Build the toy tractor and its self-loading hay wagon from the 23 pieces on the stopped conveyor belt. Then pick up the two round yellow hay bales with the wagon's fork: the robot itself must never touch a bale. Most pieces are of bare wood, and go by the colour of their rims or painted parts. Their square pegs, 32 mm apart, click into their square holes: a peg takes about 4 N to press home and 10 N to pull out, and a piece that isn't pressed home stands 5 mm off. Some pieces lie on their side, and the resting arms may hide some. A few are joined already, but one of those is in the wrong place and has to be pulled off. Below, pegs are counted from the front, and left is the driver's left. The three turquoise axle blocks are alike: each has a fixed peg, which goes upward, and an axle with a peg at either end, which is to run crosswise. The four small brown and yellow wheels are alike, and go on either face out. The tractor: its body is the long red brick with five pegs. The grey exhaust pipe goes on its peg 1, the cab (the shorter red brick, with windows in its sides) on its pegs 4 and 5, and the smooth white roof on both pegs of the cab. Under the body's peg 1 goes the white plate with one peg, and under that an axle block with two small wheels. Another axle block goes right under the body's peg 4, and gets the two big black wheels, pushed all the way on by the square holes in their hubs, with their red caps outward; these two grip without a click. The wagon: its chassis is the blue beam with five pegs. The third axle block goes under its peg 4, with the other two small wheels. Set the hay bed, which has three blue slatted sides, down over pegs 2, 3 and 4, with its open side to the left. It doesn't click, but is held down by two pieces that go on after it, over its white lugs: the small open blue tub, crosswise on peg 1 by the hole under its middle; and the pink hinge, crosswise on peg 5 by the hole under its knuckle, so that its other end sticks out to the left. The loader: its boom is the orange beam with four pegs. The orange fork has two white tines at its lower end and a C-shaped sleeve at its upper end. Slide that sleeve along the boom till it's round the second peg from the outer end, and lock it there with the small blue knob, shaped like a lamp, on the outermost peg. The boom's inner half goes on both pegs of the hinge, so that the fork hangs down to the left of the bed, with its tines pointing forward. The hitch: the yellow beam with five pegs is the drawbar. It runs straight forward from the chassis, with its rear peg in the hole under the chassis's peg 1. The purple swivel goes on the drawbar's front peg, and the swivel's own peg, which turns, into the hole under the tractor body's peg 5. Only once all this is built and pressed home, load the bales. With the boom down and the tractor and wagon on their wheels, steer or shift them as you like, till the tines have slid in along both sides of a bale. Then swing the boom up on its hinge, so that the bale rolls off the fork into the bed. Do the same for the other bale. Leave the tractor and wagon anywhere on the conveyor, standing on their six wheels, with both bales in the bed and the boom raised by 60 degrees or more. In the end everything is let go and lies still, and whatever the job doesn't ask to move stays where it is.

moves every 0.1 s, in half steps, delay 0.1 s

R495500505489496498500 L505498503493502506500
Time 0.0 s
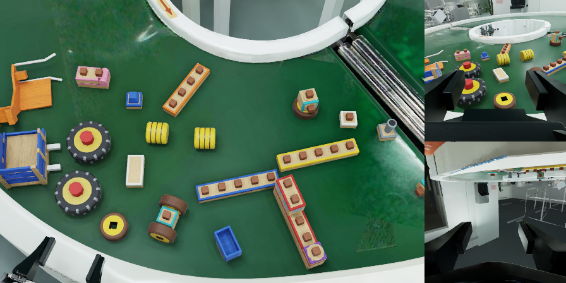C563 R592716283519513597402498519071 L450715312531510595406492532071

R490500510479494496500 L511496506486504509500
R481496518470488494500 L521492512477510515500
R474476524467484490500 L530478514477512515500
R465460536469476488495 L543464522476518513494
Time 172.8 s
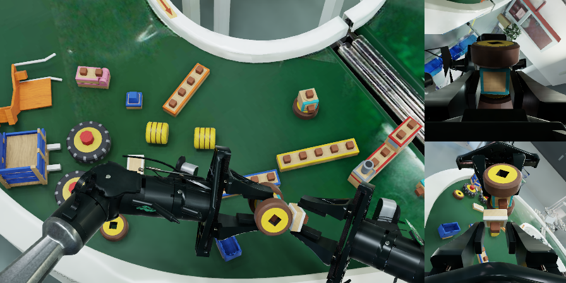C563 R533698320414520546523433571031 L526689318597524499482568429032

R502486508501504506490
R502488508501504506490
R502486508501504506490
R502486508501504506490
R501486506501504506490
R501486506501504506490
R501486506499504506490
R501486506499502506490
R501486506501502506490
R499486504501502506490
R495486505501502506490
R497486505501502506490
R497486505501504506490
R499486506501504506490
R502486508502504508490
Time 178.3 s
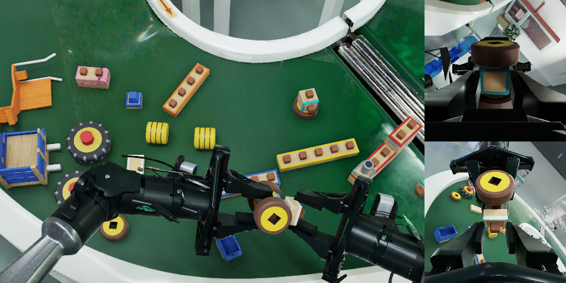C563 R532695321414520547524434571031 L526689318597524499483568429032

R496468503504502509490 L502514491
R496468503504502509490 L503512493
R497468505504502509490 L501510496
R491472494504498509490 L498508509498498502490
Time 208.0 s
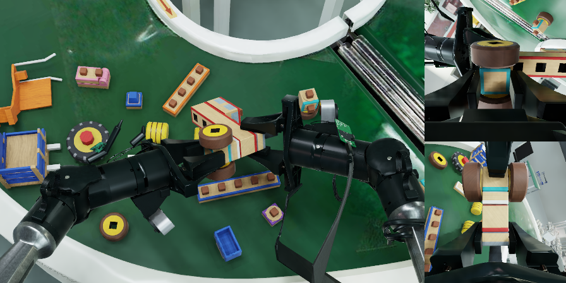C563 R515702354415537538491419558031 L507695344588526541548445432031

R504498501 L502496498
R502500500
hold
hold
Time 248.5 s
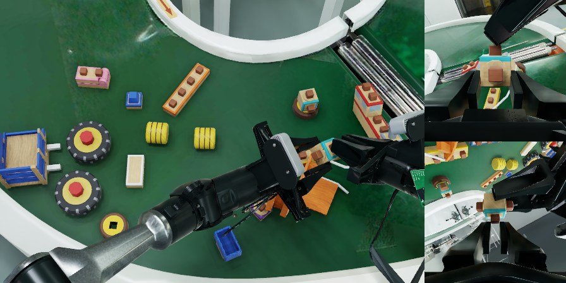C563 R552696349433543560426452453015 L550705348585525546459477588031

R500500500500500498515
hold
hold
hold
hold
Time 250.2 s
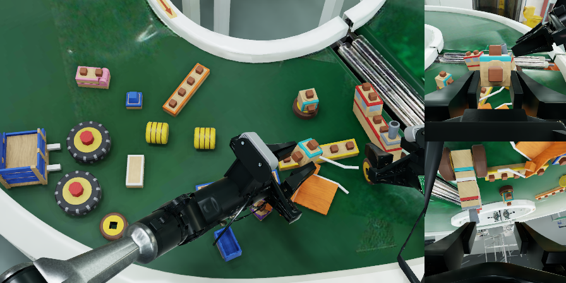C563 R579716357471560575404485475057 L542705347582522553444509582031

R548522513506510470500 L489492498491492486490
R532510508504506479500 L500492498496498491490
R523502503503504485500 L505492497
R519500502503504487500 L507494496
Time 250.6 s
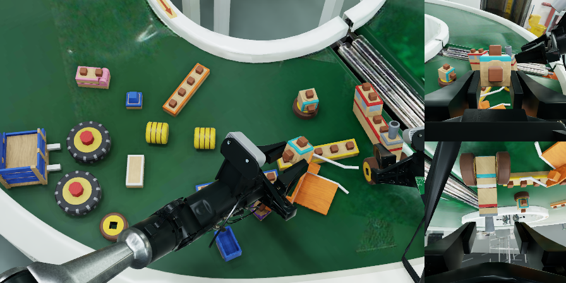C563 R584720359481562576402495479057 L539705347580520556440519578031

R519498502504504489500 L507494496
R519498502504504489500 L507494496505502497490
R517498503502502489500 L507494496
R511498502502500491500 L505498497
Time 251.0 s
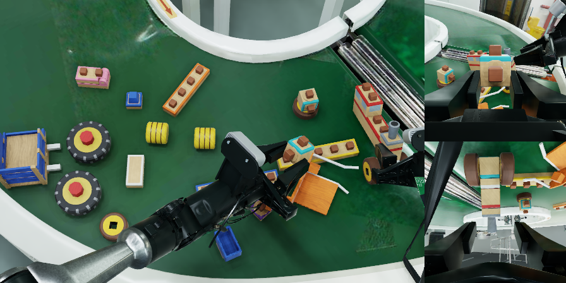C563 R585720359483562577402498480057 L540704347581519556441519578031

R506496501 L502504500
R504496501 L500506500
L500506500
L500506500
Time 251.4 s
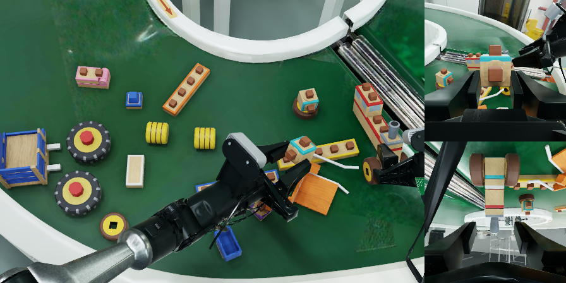C563 R586720359485562577402501480057 L540703346581517556441518579031

L500506502
hold
hold
hold
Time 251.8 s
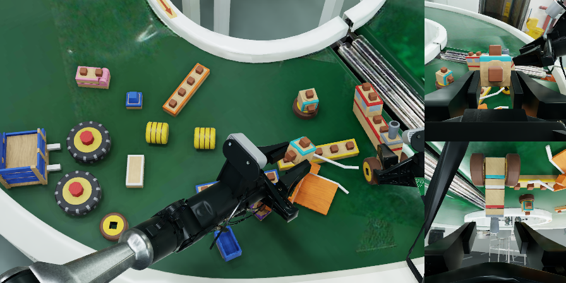C563 R586720359485562577402501480057 L540704346581518556441518579031

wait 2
R491508518
R483516536502498502500
R480526549
R481530555
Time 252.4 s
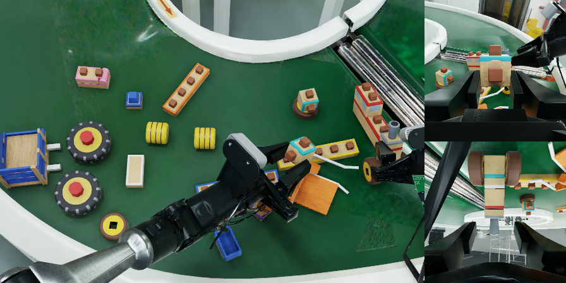C563 R585722362485561577402501480057 L540704346581518556441518579031

R483530557
R483528555
R482536541500496500500
R481544524500494500500
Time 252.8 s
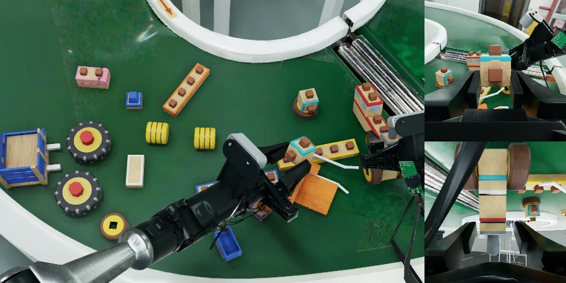C563 R583729370484562577402500480057 L540704346581518556441518579031

R481540516500492502500
R480534512500492502500
R492524510500498502500
R506516511502502500500
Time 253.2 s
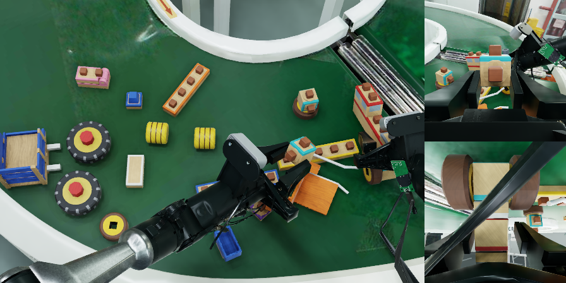C563 R583736373484562577402500479057 L540704346581518556441518579031

R502506508
R495500503
R490496500
R485496499500494502500
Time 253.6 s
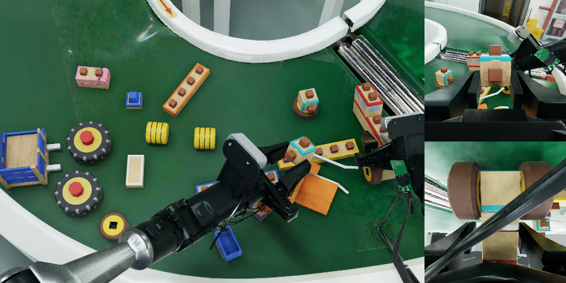C563 R585738374487561578402502483057 L540704346581518556441518579031

R485496499500494502500
R485496499500494502500
R487496499500494502460
R487496499500496502460
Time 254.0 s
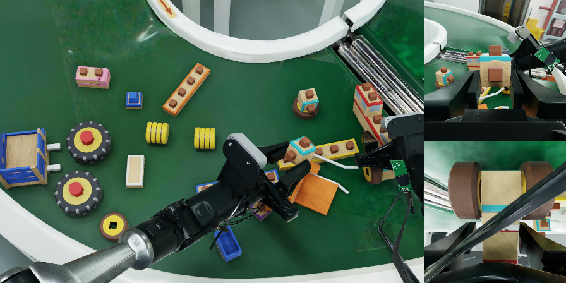C563 R585738374487561578402502482050 L540704346581518556441518579031

R487496499500496502460
R494498499500498502470
R494496499500498502470
R494498499500498500470
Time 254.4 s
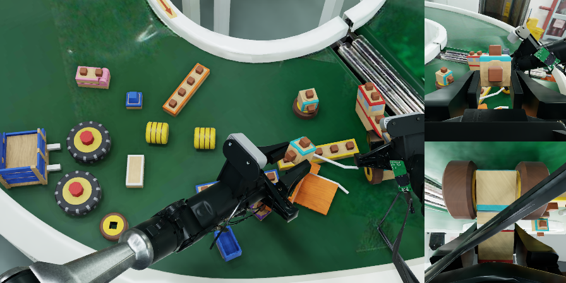C563 R584738374486561578402502481032 L540704346581518556441518579031

R488480500500496502490
R480462500500494502490
R484452501
R495444503504498499490
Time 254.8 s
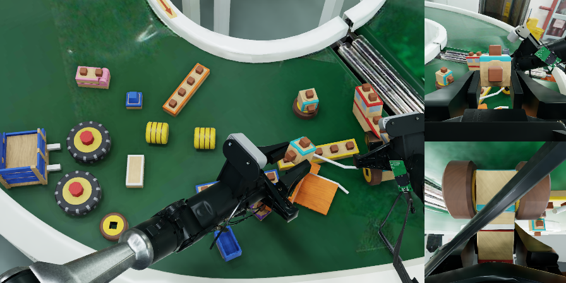C563 R582737373484563576402500479032 L540704346581518556441518579031

R506438509508504498490
R515438513509506496490
R521452514509508496490
R523466512508510498490
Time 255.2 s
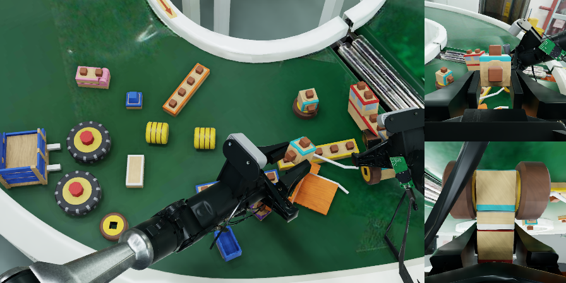C563 R580733372481564575403499476032 L540704346581518556441518579031

R523472512508510498490
R523470512508510498490
R523470512507508496490
R521470514509508496490
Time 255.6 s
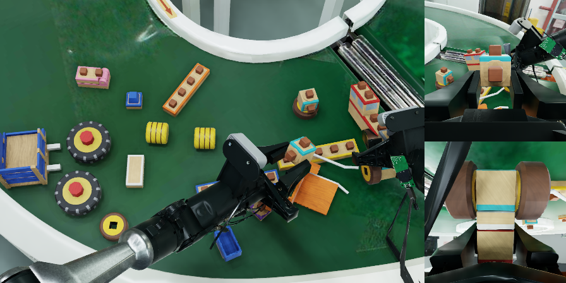C563 R580733372481565574403499477032 L540704346581518556441518579031

R521468514509508496490
R522466516512508498490
R521470514510508498490
R519478512507508496490
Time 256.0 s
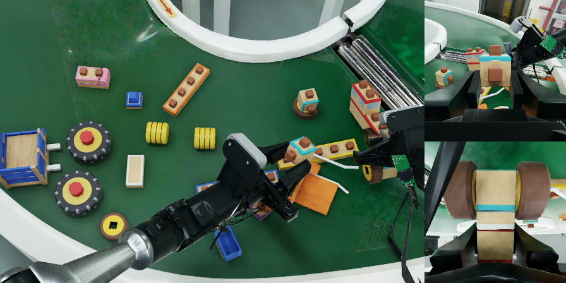C563 R581731372482564575403499478032 L540704346581518556441518579031

R512488508505504497490
R505496503
hold
hold
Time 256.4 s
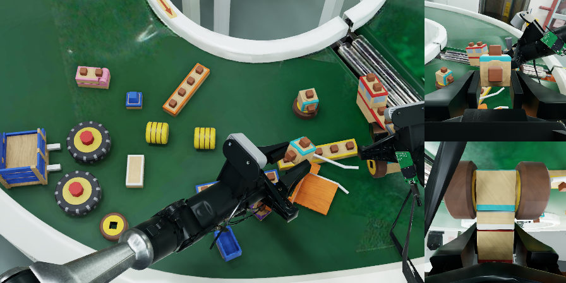C563 R583729374485562577402501480032 L540704346581518556441518579031

hold
hold
R489480486498500511490
R478456474498500521490
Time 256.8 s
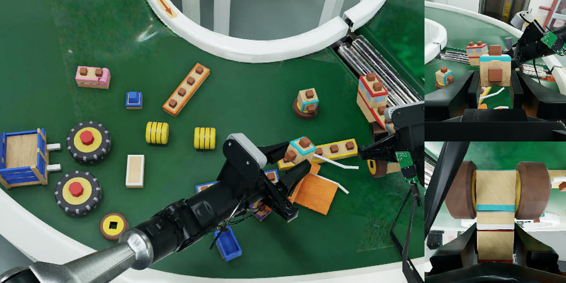C563 R583729374485561577402501480032 L540704346581518556441518579031

R457436458498494529490
R440428447496488531490
R418428439496478531490 L493506506500498500490
R404430438499472533490 L486510511500494498490
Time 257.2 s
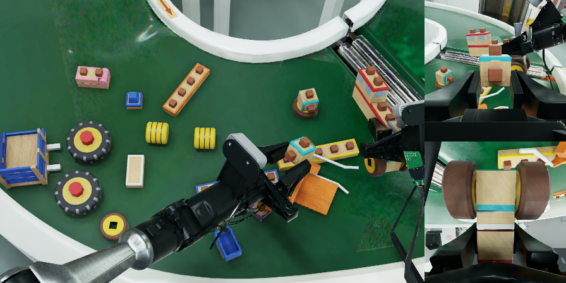C563 R578716368476557578403490477032 L540704346581518556441518579031

R391436437500466531490 L479516515500492498490
R381440437502462528490 L473520518498488498490
R375448438503458526490 L471520520500486498490
R375454438505458525490 L471520520500486500490
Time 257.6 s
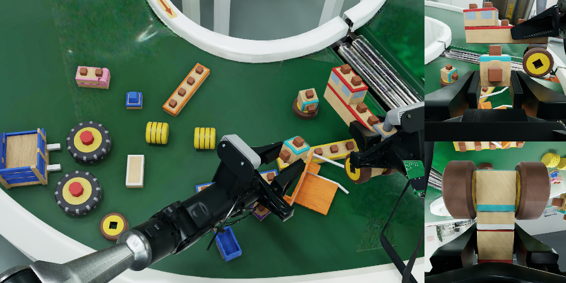C563 R563701360457549575410478462032 L538706348579517559439519577031

R384466442503460524490 L471518520500488500490
R393474447501464524490 L471518520500488500490
R407484454499468523490 L473516518500490500490
R418490460497472523490 L475516515502490500490
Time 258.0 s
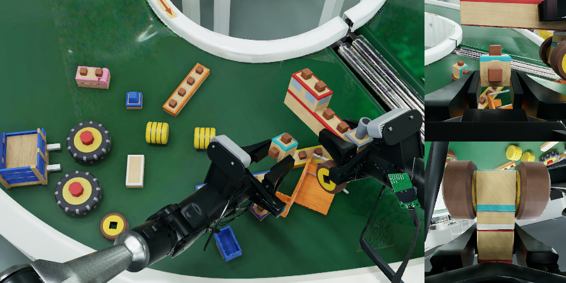C563 R548692352441540570420475446032 L534708351575517564434520572031

R441500469494478520490 L484510510502492502490
R459506480493484516490 L491506506
R472510485492488512490 L495504503
R475512487492490512490 L496504503
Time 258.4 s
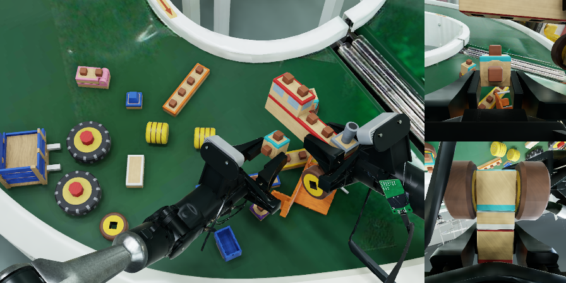C563 R542690349435536566424472441032 L531709352573516567431520570031

R475514487490490512490 L498504500
R475514489490490512490 L498504500
R480512490492490510490 L498504500
R487512495493494506490
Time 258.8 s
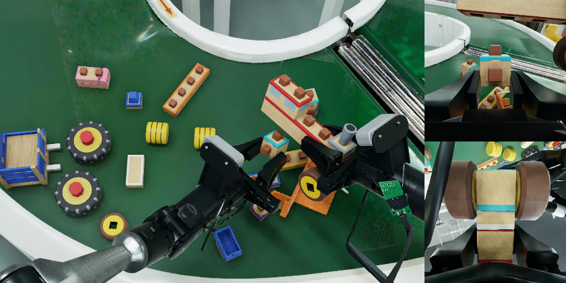C563 R540690348432535564427469439032 L531710352572517567431519570031

R493510497495496503490
R496508501
R498504500
hold
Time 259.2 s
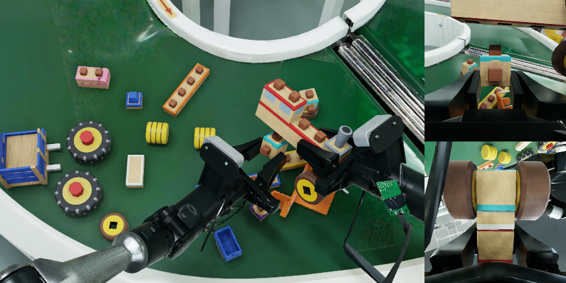C563 R539692348430536562428467438032 L531710352572517567431519570031

hold
hold
hold
R500508498 L504494499498500498490
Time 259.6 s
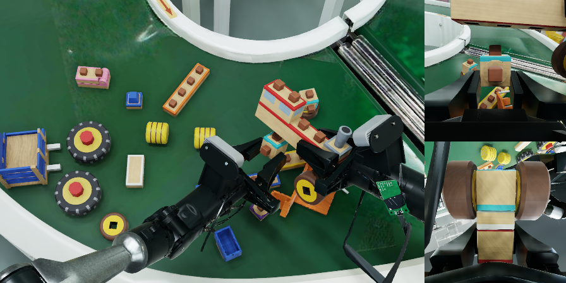C563 R539692348430536562429466439032 L531710352572517567431519570031

R497518496 L508488500
R500516498 L506490501
R502510502 L504494501
R503504504 L504496499
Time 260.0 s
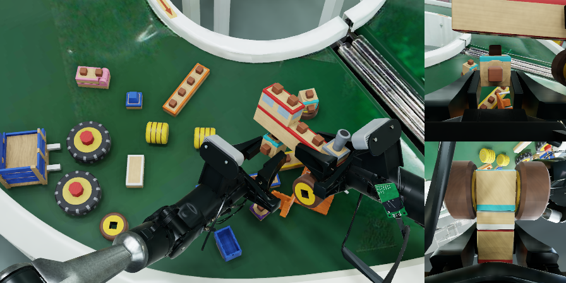C563 R539693347429536561429465439032 L531710353572517567431519569031

R503502504 L504496499
R503502504 L504496499
R503502504 L504496499
R503502504 L504496499
R503502504 L504496499
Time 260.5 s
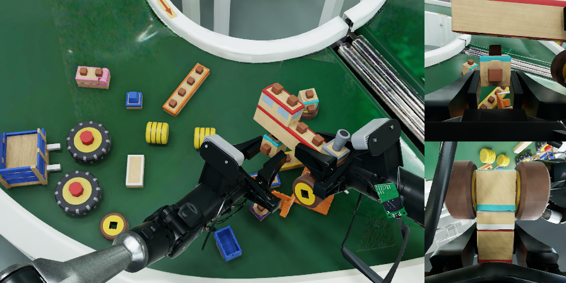C563 R539694347429536561429465439032 L531709353572517567430520569031

R503502504
hold
hold
hold
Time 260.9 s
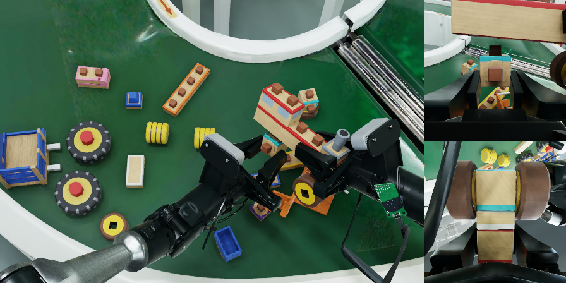C563 R539694347430536561429466438032 L531709353572517567430520569031

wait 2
L500494502498500500490
L500490502
L501486504
R500502498 L499480506
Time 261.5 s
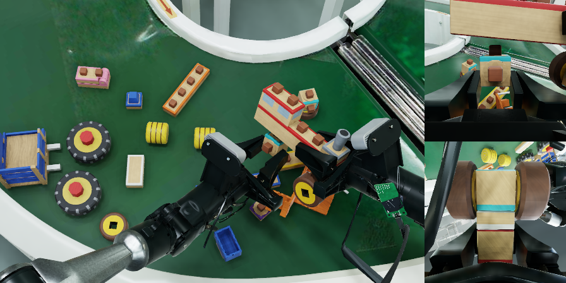C563 R539694348430536562429466438032 L532709353572518567430521569031

L498480502
R500504500 L498480498504500499490
R502506502 L500480490
R504508501498502498490 L503474483505502497490
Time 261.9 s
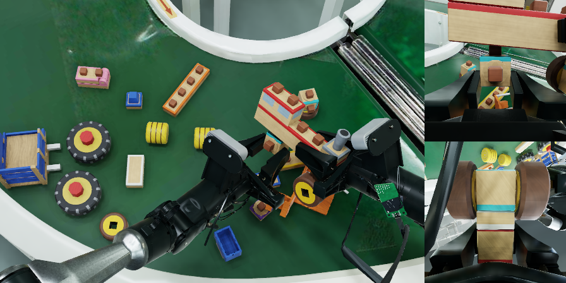C563 R539694348430535562429466438032 L532707353572519567431521569031

R513510505497504496490 L496472489505500497490
R520514508497506496490 L485472497505498495490
R513514505 L493472495505500495490
R509514504 L500474490507500494490
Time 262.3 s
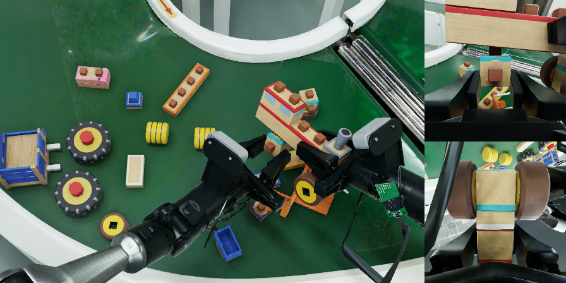C563 R539694348430535562428466439032 L532706352572519566431520569031

R495512497498498498490 L512478487507502496490
R481510490496492499490 L521482483508506498490
R488512492498496498490 L518476486509504496490
R495514497497498496490 L512472489511504496490
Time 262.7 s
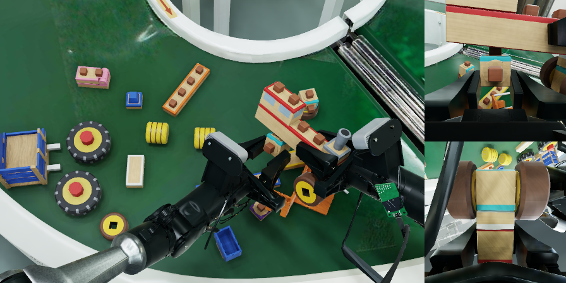C563 R539694348430535562429466439032 L532706352572519567430522569031

R500518498495498497490 L505466497521504494490
R500522498495498495490 L499460506529502490490
R487536486493492493490 L495438513536500486490
R477550478488488492490 L492418522540496484490
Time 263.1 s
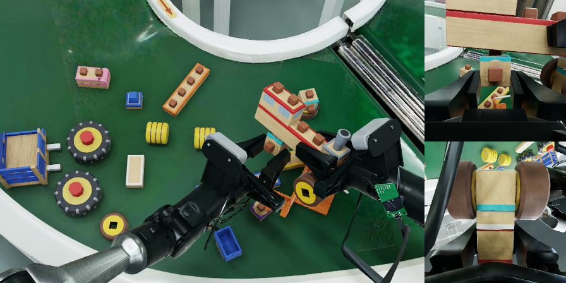C563 R539694348430535562429466438032 L532706352572515567431519570031

R474556475488486490490 L492408520537494482490
R474562473485486489490 L491398516536492478490
R476562472485486489490 L494400509528502476490
R476560474486486491490 L495404505519510474490
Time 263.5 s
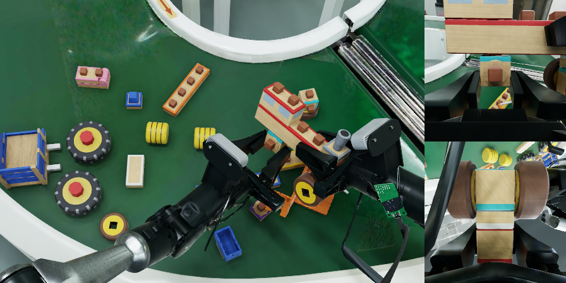C563 R539694348430536562428467438032 L532705353572510568431512571031

R476558472486486491490 L495404505517508474490
R476556472484486493490 L493404506517502474490
R483542479489488496490 L497424505514496479490
R489528484491490498490 L498442502511496483490
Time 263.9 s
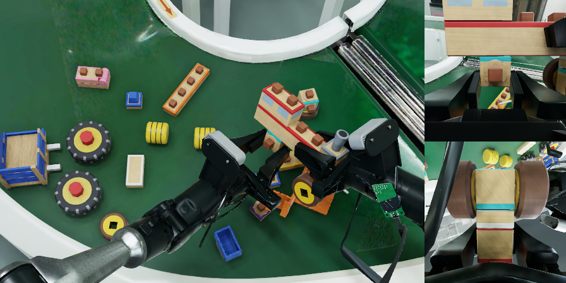C563 R539695348431537562428467439032 L532705354575510566433512574031

R493518487496494499490 L497452505510496488490
R494512491496494499490 L497460505508496490490
R496508493498496500490 L496466503508496490490
R497504495 L496472503507496493490
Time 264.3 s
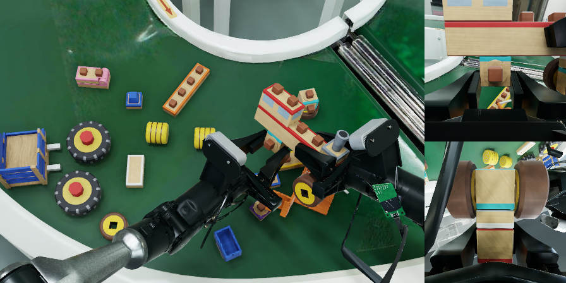C563 R539695348431537562428467439032 L532705353574511566433512573031

R497500495498498500490 L498478502505498493490
R497496496500498502490 L498482500505498493490
R499494496 L498488500503498495490
R500490498501500504490 L498494500
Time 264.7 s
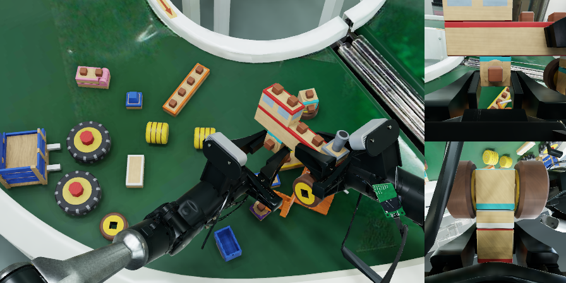C563 R539695348431537562428467439032 L532705353574511567432512573031

R500488500 L498498500502500498490
R500488500 L498496500
R500488500 L498496500
R500488500 L498496500
R500488500 L498496500
R500488500 L498496500
R500488500 L498496500
R500488500 L498496500
R500488500 L498496500
R500490500 L498496500
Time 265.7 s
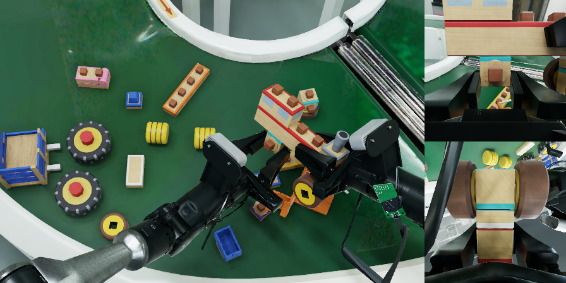C563 R539695348430537561428467439032 L532705353574510567432512573031

R500490500 L498496502
R500492500
R500492500
R500494502
R500494500
R500494500
R500496500
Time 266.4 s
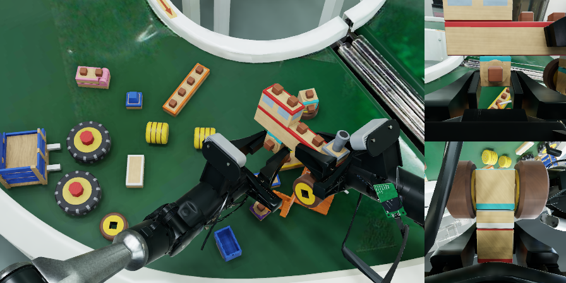C563 R539695348430536561429466438032 L532705353574509567433512573031

R502496500
R502496500
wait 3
R500498500502500500521
R500498500502500500521
R500498500502500500517
R502510502
R502518502 L500494498
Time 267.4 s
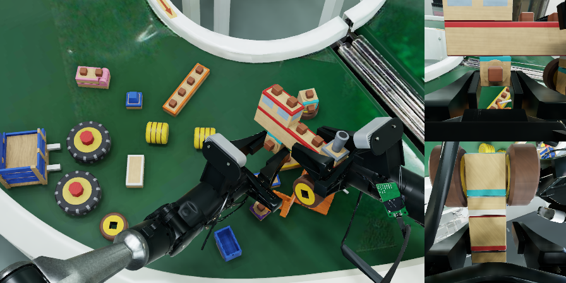C563 R539692347429533562429465438051 L532706353574510567433512573031

R502516502 L500494498
R502516502 L500496500
R502514502 L498496500
R502514502 L498496500
R502512502 L500496500
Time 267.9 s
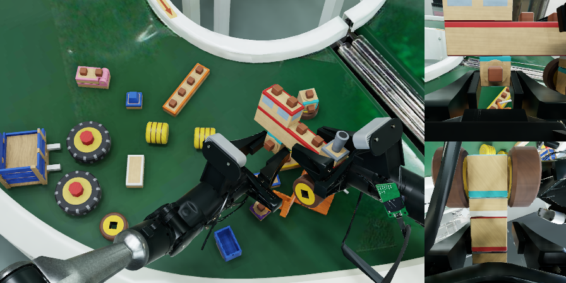C563 R539692347429534562429466438051 L532706353574510567433512573031

R500508502
R500506502 L500496498
L500496500
hold
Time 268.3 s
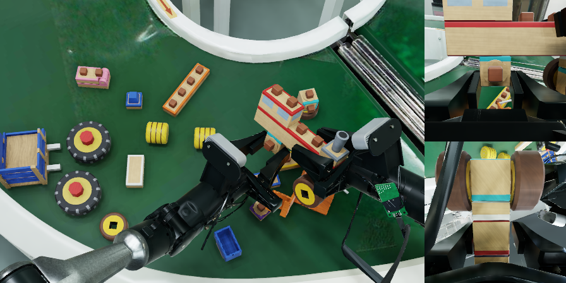C563 R539693348429535562429466438051 L532706353574510567433512573031

hold
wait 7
R517492484
R535484470
R537458462500502502500 L487492499504500501490
